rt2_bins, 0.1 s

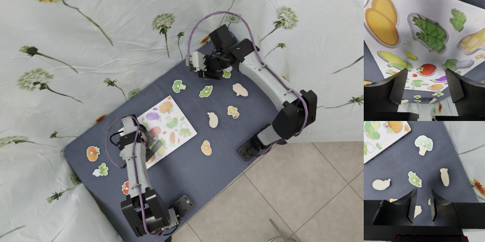R 371 -235 142, 31 44 -84, 82 -57 0, 30. L 328 113 29, -1 1 -100, 99 17 -1, 86. Camera 211 25 964, 9 -7 -99, -63 -78 0

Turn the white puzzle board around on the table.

0 128 128 128 127 128 128 166 128 128 127 128 128 128 1
